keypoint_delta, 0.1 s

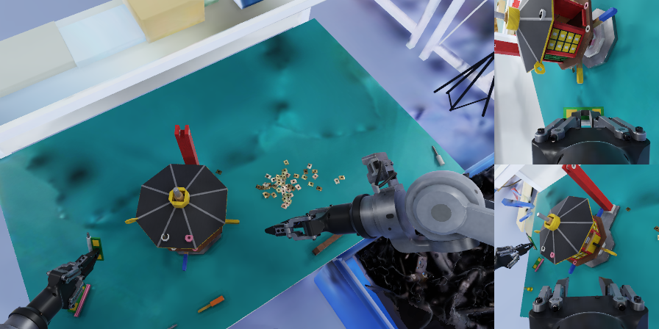R 58 647 191, -70 71 11, 67 60 44, 47. L -334 770 165, 26 57 78, -6 81 -58, 13. Camera 906, 0 89 45, 100 0 0

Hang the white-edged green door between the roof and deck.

R500500500503503502497498498 L537513477500462529499480509
